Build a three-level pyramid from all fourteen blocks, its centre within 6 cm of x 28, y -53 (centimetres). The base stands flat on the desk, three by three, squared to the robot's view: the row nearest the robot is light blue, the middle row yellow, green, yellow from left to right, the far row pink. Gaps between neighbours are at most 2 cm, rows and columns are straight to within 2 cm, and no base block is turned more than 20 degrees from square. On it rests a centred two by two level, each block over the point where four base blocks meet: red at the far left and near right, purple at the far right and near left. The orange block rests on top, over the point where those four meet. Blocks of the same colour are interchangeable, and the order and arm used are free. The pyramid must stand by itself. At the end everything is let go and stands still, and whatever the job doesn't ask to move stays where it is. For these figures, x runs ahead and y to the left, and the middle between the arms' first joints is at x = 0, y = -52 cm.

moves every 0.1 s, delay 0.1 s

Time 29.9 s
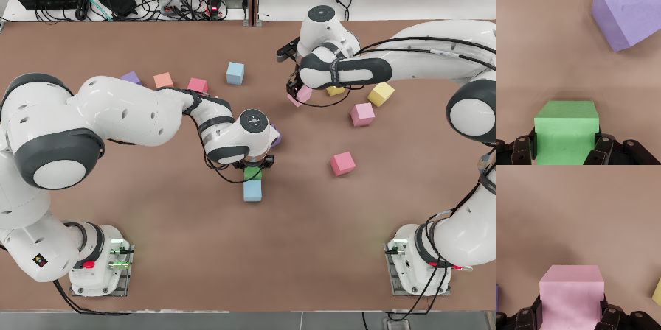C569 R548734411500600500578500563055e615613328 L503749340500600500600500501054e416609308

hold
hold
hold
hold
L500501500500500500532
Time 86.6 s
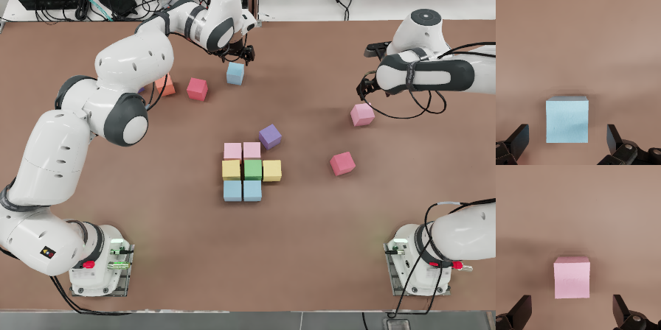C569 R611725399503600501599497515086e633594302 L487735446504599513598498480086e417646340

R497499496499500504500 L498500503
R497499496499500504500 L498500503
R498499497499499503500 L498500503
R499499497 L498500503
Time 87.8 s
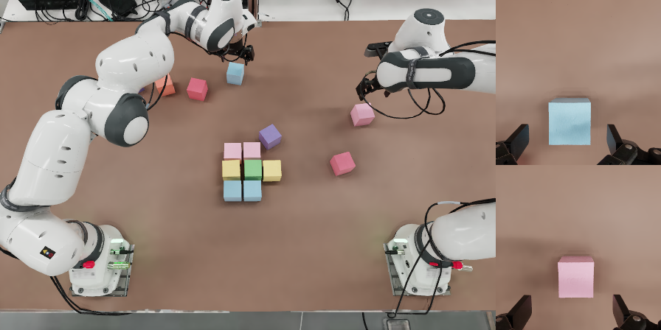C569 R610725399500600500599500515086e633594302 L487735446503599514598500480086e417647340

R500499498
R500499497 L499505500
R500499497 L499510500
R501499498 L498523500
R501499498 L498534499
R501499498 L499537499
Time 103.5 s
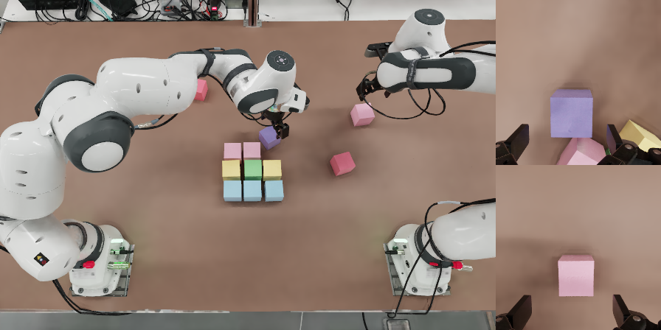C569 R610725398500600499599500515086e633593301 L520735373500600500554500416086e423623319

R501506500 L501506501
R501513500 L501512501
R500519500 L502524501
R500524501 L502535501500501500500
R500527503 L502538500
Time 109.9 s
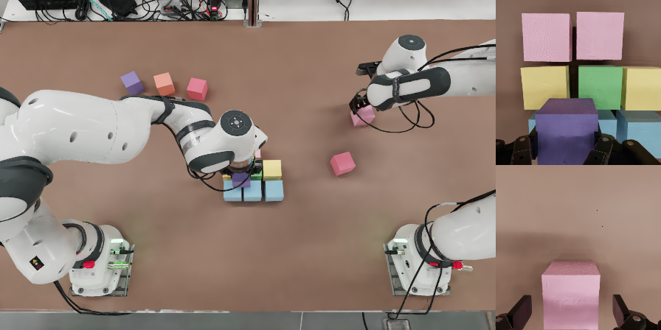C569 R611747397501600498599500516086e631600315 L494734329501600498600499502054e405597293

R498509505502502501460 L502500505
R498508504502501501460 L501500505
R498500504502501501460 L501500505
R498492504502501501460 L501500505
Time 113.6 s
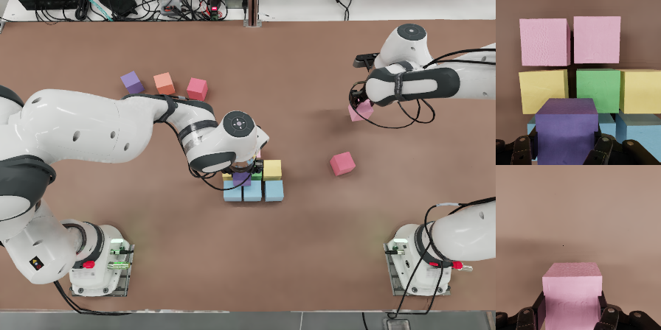C569 R604733395500600500599500514054e631595305 L494735330500600500600500501054e406598294

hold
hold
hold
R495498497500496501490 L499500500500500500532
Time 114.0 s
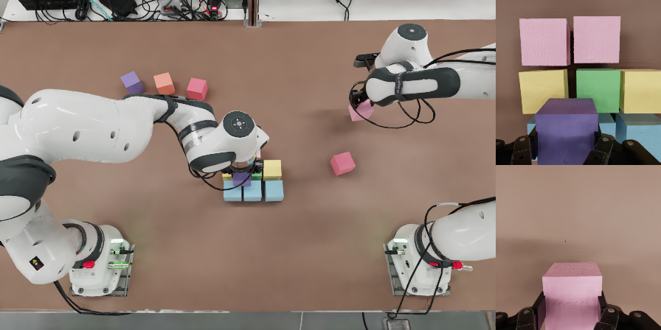C569 R604733395500600500599500514054e631595305 L494735330500600500600500501054e406598294

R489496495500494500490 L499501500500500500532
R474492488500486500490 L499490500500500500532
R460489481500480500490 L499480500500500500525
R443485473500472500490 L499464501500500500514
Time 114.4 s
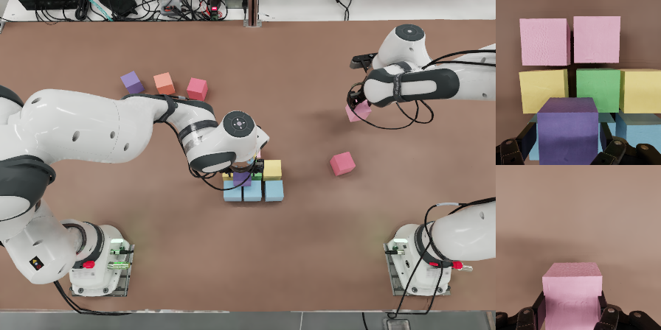C569 R598732393499600500597501525054e630594303 L494733330499600500600501501084e404597293

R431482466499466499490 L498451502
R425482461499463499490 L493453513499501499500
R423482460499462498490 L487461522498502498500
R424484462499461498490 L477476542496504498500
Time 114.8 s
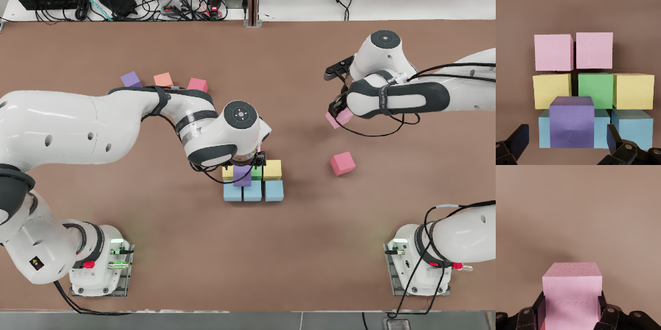C569 R576727383499600501581500559053e627593299 L493720334498600504600502500086e400595290

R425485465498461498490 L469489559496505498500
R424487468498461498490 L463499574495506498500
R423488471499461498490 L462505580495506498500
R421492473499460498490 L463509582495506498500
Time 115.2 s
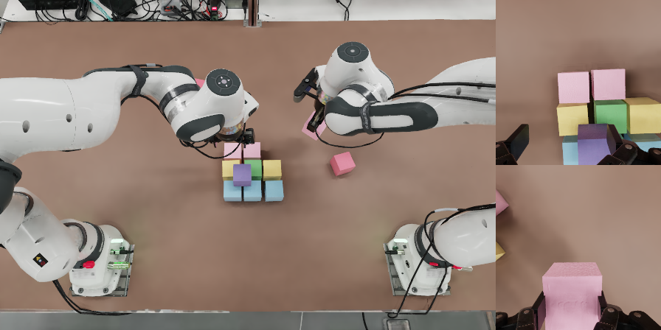C569 R553723370498600501551500586053e623593295 L481715354498600504600502495086e396594291

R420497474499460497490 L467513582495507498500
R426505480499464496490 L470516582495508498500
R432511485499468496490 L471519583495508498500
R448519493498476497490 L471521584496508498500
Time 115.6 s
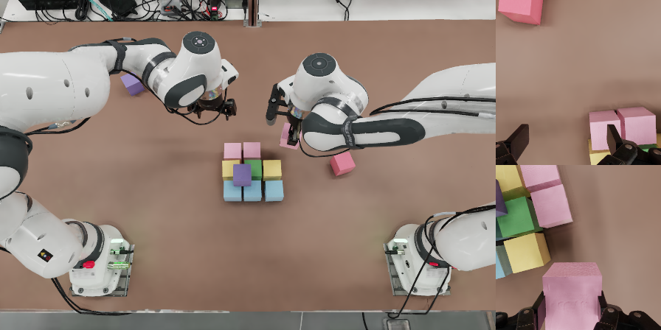C569 R531719358497600501515499599053e618595297 L468716379497600503599503489086e395597300

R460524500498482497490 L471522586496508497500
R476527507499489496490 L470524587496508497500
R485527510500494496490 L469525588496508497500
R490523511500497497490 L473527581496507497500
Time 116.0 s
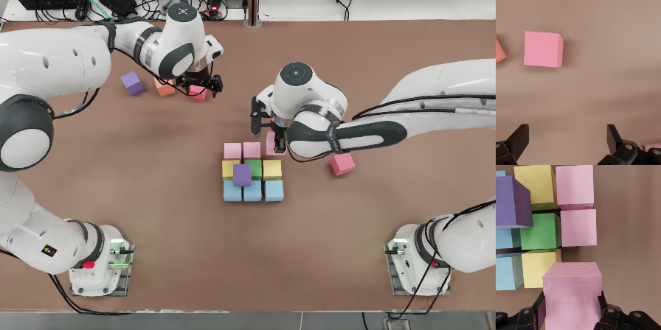C569 R523724356498600499501501600053e614598302 L456720405497600503598503483086e397603313

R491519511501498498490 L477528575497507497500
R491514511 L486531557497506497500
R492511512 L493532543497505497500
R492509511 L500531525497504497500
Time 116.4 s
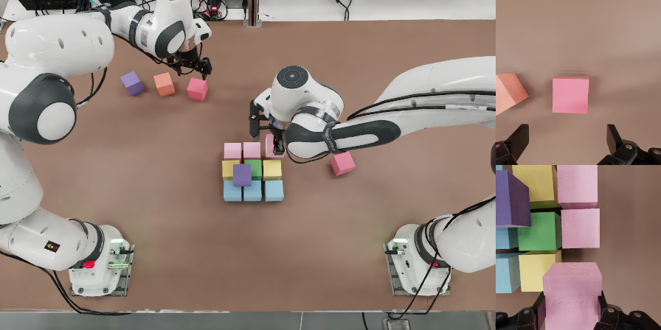C569 R523727355498600498500502600053e613599304 L448726423497600502598503479086e397611324

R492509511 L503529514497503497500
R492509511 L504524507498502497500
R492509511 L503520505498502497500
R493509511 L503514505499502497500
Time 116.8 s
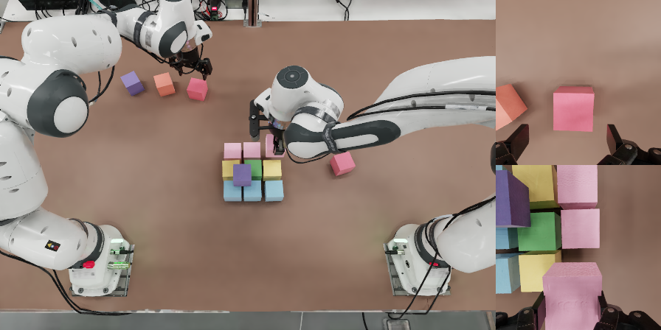C569 R523727356499600499499501600053e612599305 L448732426497600500598503478086e399615329

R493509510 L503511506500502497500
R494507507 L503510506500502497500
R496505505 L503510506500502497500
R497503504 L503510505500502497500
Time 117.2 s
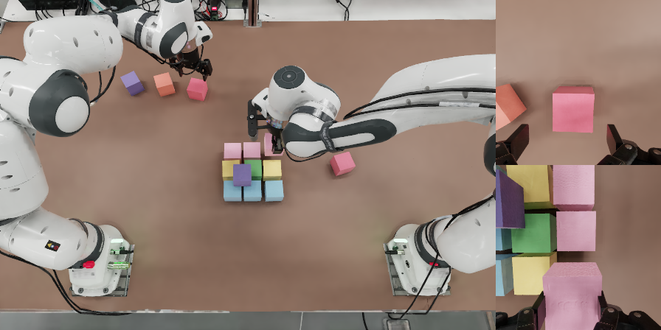C569 R522729357499600499498501600053e611600306 L448733426497600500598503478086e399616329

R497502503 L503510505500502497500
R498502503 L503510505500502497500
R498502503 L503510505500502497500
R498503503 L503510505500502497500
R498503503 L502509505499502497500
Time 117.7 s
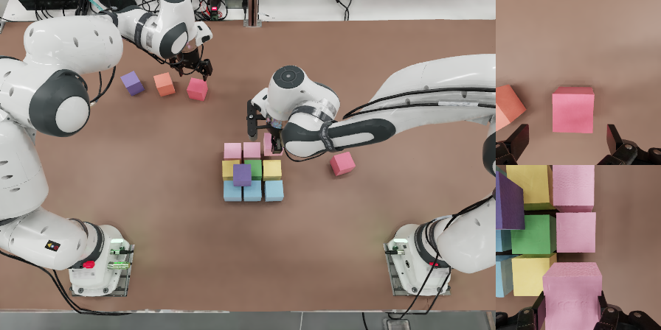C569 R522729357499600499498501600053e611601307 L448733426497600500597503477086e399616329

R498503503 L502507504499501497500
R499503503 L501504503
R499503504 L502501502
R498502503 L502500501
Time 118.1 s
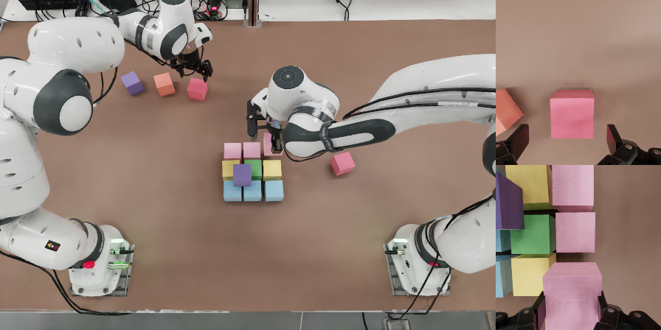C569 R522729358499600500498500600053e611601307 L448735427499600500597501476086e399617330

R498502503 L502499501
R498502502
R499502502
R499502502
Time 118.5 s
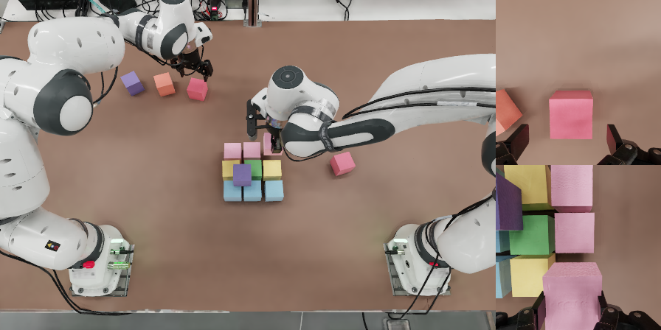C569 R521729358499600500498500600053e611601307 L448735427499600500597501476086e399617330

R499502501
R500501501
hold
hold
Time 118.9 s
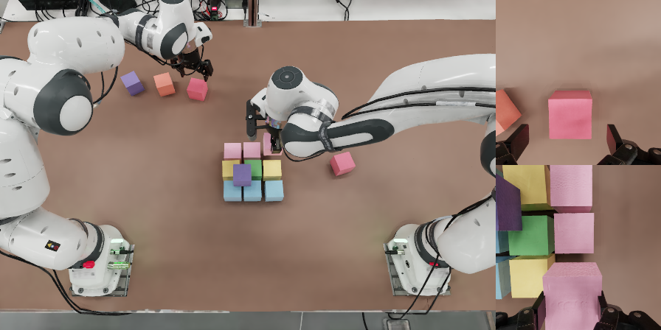C569 R521729358499600500498500600053e611601307 L448735427500600500597500476086e399617330

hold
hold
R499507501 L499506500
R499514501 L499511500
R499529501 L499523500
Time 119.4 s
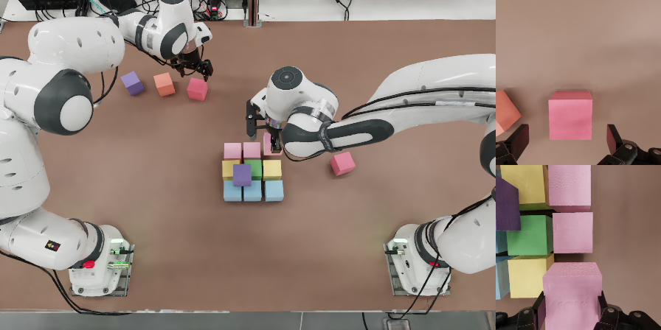C569 R522730358500600500499500600053e610602308 L448736427500600500597500476086e399618331

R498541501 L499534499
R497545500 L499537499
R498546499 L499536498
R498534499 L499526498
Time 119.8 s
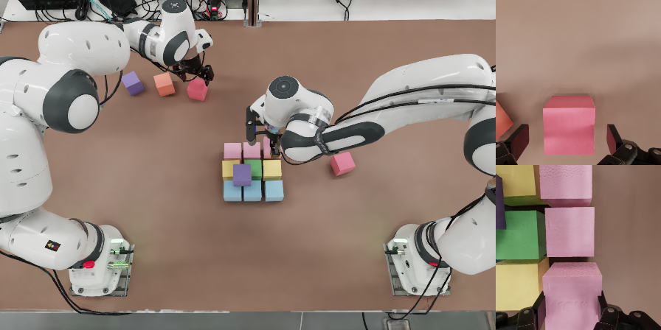C569 R522742358501600500499500600053e607606312 L448746427501600499597499477086e400621334

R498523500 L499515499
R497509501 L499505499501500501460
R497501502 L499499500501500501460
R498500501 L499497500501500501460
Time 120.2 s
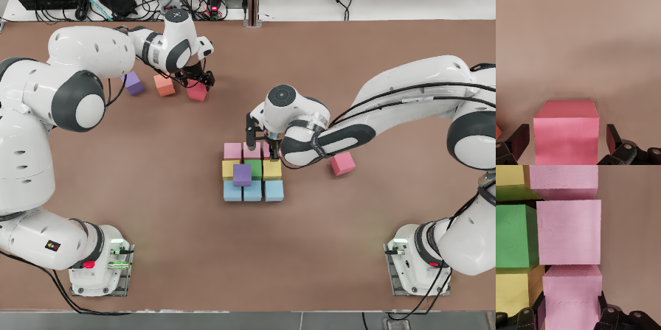C569 R521748358501600500499501600053e605609316 L448751427501600499597499477070e401624335

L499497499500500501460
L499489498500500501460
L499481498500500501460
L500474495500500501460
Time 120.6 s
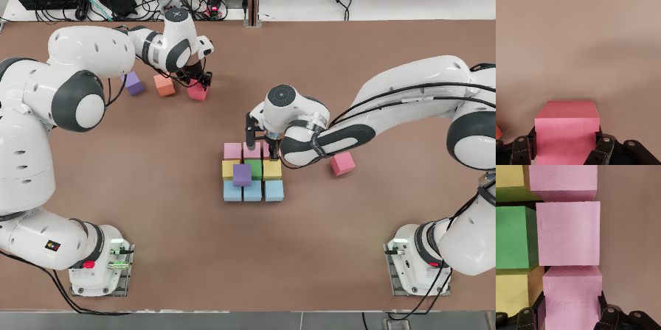C569 R521748358501600500499500600053e605609316 L449750428501600500597499477056e401624335

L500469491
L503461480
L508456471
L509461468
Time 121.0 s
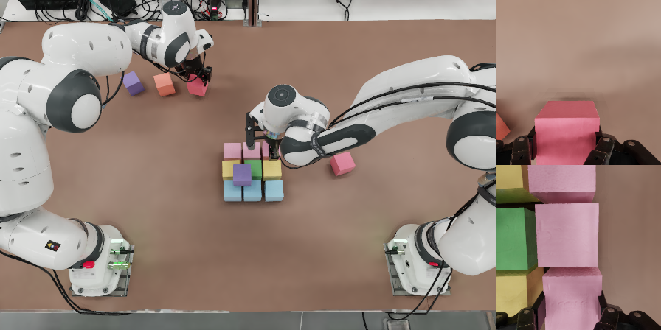C569 R521748359500600500499500600053e605609316 L450742429502600501597499476056e400621333

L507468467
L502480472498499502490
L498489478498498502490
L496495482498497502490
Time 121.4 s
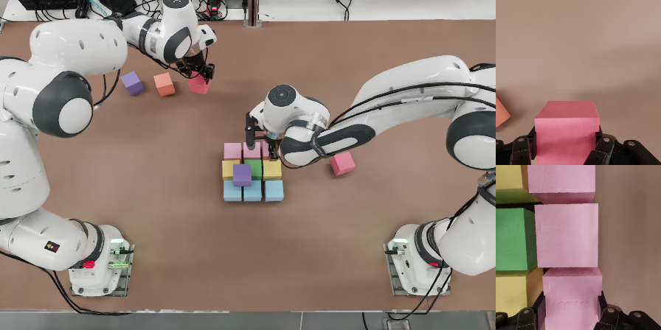C569 R521748359500600500499500600053e605609316 L453735424501600501597499474055e400616329

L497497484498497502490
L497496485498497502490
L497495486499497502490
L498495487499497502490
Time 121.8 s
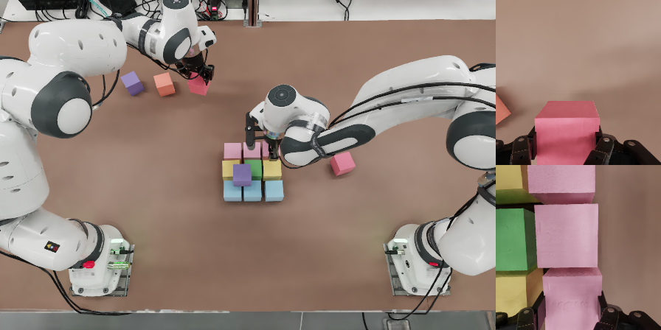C569 R521748359500600500499500600053e604609316 L452735424501600501597499474055e400616328

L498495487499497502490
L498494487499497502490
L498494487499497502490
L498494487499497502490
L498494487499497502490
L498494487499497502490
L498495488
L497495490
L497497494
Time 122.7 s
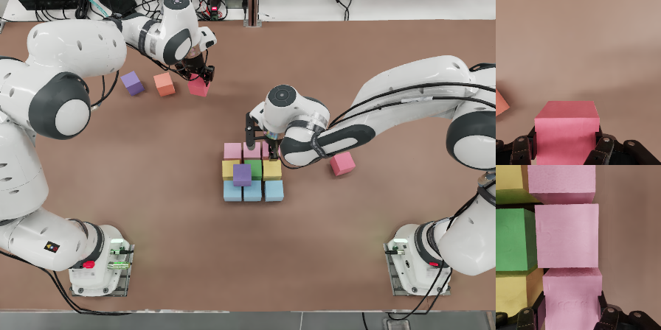C569 R521748359500600500499500600053e604609316 L453734421501600500597499477055e400615327

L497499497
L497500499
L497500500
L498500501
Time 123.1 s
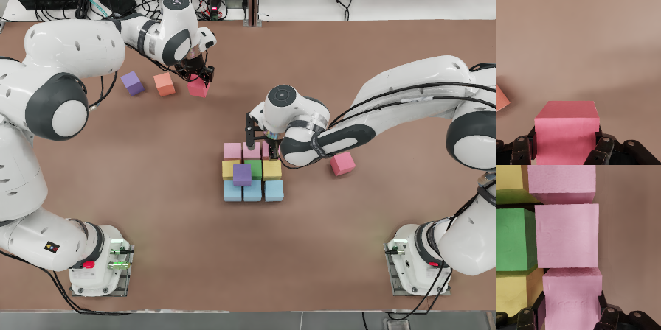C569 R521748358500600500499500600053e604609316 L452734420500600500597500477055e400614327

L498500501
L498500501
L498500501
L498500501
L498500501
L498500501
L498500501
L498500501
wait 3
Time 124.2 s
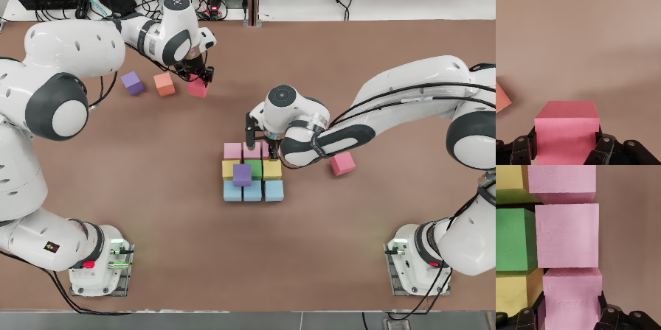C569 R521748358500600500499500600053e604609316 L452734420499600500597501477055e400614326

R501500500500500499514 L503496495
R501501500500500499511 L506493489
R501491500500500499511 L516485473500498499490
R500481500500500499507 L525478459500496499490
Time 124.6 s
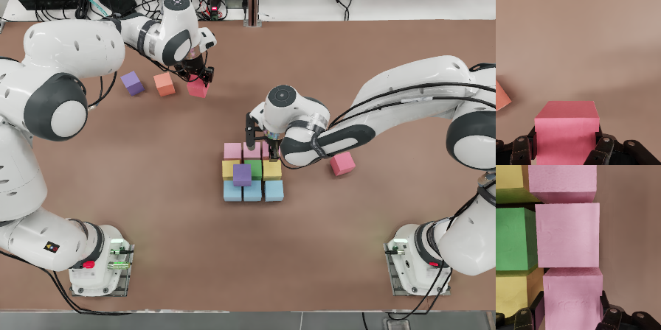C569 R522749357501600499499501600065e605608315 L453733418500600500597500477055e400612324

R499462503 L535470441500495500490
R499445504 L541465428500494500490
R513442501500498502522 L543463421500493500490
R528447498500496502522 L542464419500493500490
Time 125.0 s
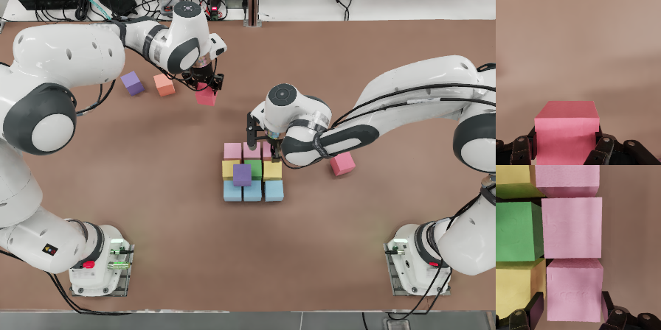C569 R523741357502600500499500600065e608605312 L466724400499600499599500484055e400605315

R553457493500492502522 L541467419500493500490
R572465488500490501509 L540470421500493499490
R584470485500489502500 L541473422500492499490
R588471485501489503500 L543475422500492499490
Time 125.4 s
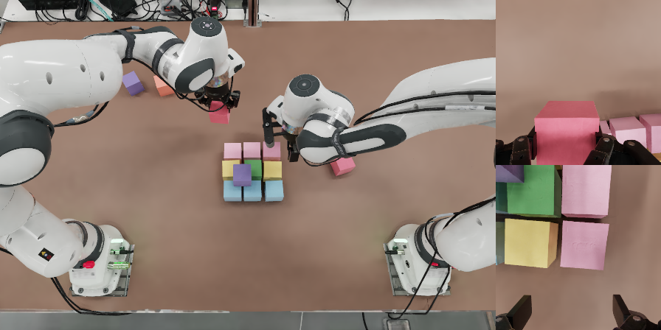C569 R542734354503600497491503600086e617596300 L479714375499600500600501491055e399598302

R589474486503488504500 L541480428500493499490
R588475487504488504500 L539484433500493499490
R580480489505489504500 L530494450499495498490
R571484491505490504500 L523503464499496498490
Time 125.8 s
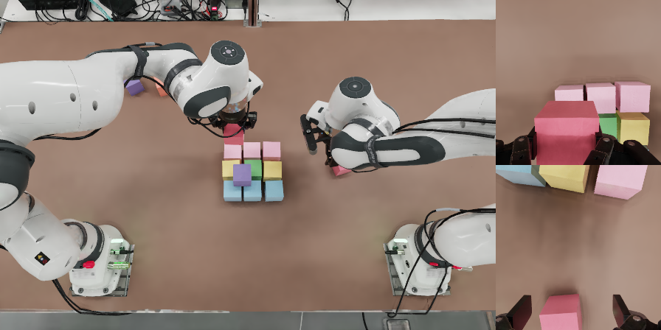C569 R572732348504600496480505598086e627590281 L491709354499600501600501498055e398595294

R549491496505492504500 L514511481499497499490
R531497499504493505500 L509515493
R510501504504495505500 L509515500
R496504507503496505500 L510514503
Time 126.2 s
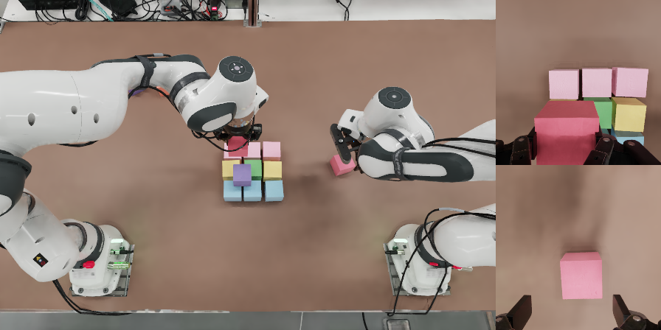C569 R589734344505600498474503596086e632589270 L491711348497600500600503501055e399595292

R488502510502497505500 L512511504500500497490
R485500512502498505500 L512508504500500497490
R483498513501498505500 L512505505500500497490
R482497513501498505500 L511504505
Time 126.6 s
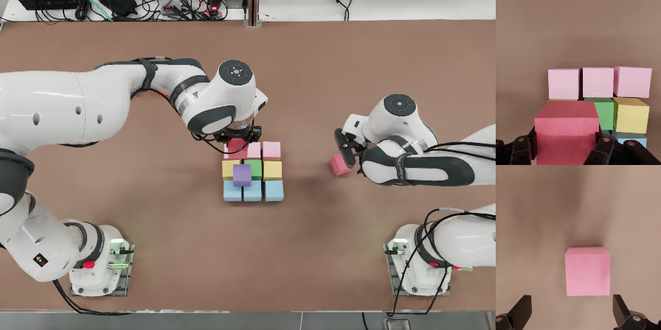C569 R590736343504600499473502596086e632589270 L491713348497600499600503501055e399595293

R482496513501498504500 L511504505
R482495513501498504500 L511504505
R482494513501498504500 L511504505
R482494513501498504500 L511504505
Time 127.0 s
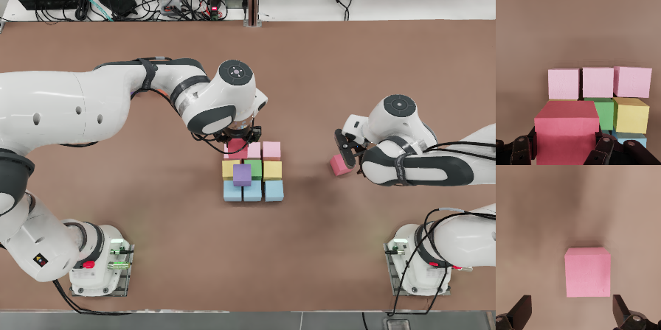C569 R590736343504600499473502596086e632589270 L492713348498600500600502501055e399595293

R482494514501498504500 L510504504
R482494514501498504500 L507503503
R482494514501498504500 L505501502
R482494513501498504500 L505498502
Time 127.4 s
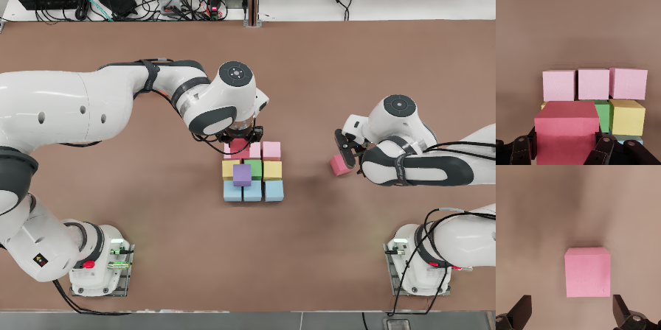C569 R590736343504600499473502596086e632589270 L493715348499600500600501501055e400596294

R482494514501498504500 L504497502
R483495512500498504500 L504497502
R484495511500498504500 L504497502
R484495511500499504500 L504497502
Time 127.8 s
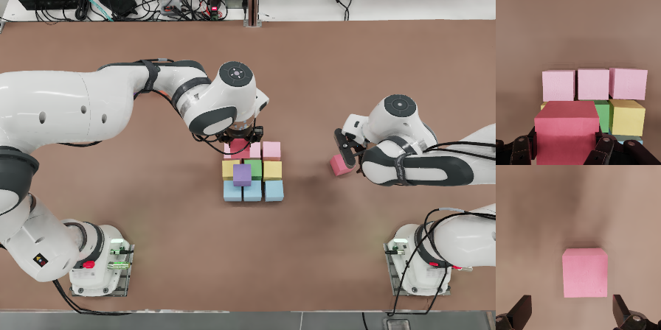C569 R590736344503600500472501596086e632589270 L493715348499600500600501501055e400596294

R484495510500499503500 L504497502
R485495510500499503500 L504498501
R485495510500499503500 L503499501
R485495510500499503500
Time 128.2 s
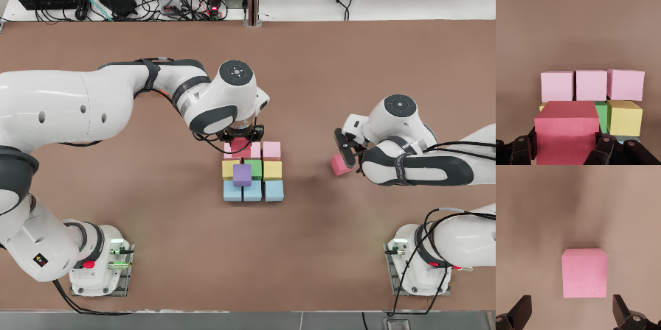C569 R590736344503600500472501596086e632589270 L494714349500600500600500501055e400596294

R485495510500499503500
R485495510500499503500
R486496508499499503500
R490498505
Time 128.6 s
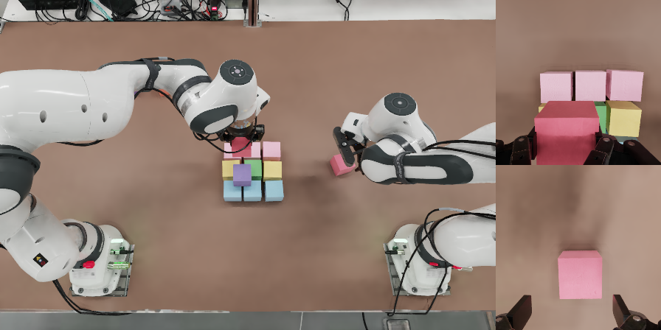C569 R587735346501600501472500596086e632589271 L494714349500600500600500501055e401596294

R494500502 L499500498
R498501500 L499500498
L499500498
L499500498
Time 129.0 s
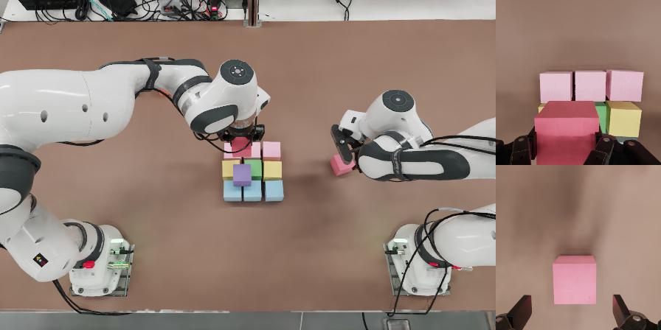C569 R586735347500600500472500596086e631589273 L494714349500600500600500501055e401596294

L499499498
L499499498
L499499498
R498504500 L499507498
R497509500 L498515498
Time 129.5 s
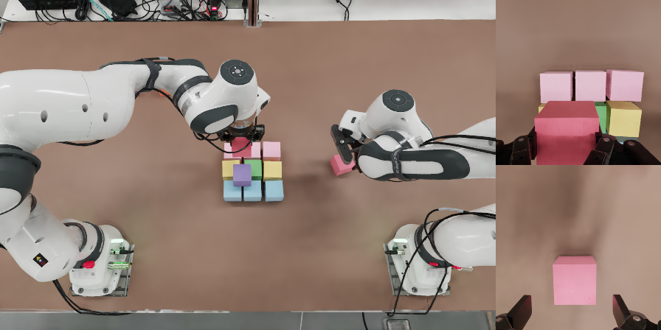C569 R586735347500600500471500596086e631589274 L494714349500600500600500501055e401596295

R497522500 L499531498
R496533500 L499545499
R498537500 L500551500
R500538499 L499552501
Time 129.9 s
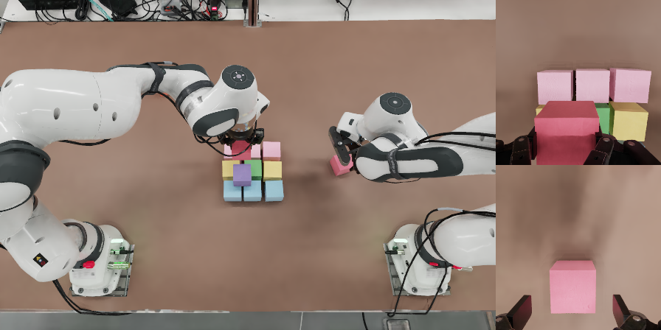C569 R585741347499600500471500596086e629590280 L494724349500600497600500501055e404598298

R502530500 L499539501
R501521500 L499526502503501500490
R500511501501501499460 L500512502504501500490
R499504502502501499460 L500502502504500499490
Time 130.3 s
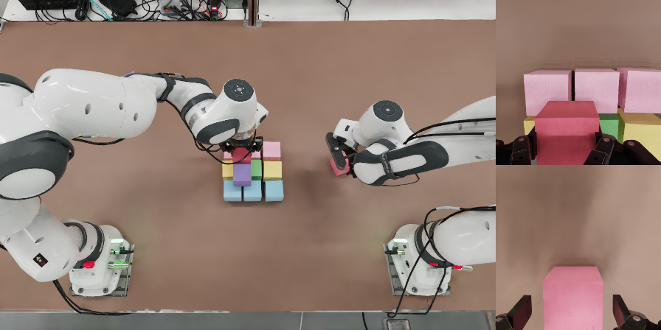C569 R585749346499600498471502596086e626591289 L494735348499600496600501501055e408602302

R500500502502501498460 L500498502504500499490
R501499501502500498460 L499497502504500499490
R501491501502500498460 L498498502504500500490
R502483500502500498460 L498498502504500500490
